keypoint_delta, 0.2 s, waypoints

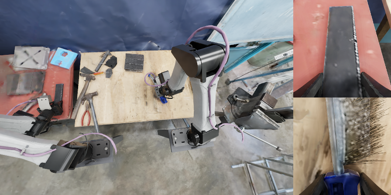R 132 725 256, -13 95 29, 92 0 39, 38. L -522 708 158, -9 61 78, 99 0 12, 42. Camera 741, 6 96 27, 100 -6 0

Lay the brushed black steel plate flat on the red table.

R501499501472499489521501510 L500500501523499502479500497
